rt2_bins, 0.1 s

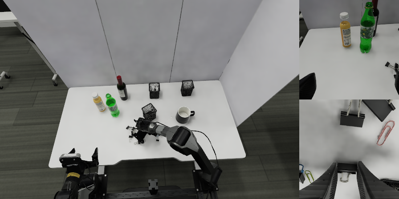R 304 -8 15, 21 -20 -96, 70 72 0, 24. L 114 299 269, 89 1 -46, -1 -100 -4, 99. Camera -95 -14 1040, 53 0 -85, -3 -100 -2

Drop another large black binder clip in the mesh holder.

0 129 128 129 128 127 128 214 128 128 128 128 128 128 0
